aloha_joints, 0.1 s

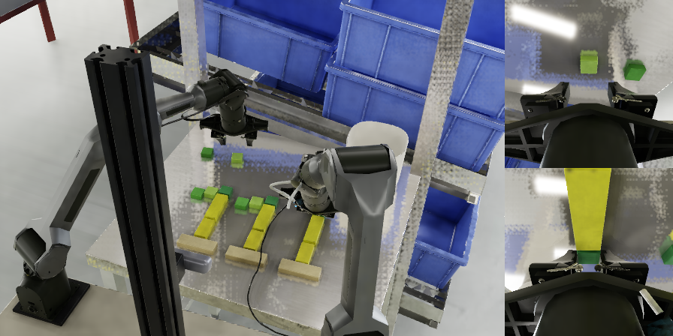R joints 29 102 -55 -52 23 73, 381 -149 19, 52 0 -85, -2 100 -1, 26. L joints -26 134 -123 16 65 -46, 514 103 64, 39 9 -92, -25 97 -1, 54. Camera -555 -334 887, 74 27 -62, 34 -94 -1
[-0.462, 2.335, -2.150, 0.275, 1.137, -0.802, 0.63, 0.499, 1.778, -0.956, -0.911, 0.405, 1.276, 0.30]

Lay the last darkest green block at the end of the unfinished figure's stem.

[-0.462, 2.348, -2.077, 0.287, 1.056, -0.828, 0.63, 0.499, 1.765, -0.959, -0.898, 0.409, 1.260, 0.49]
